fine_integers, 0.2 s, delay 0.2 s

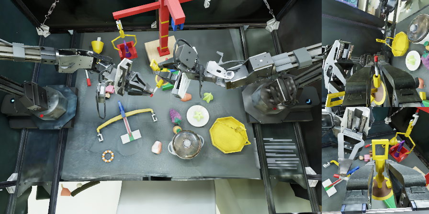R 33 1 292, 35 87 -34, 94 -34 9, 15. L -30 31 259, -51 -85 -12, -21 26 -94, 5. Camera -257 -3 828, 29 0 -96, -2 -100 0
3273,143,29227,-17432,-13041,-13020,1497,-3014,3055,25924,-2284,-20006,16184,498

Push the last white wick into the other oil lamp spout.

3292,168,29212,-17440,-13042,-13025,0,-2744,2759,25823,-2199,-19993,16123,0
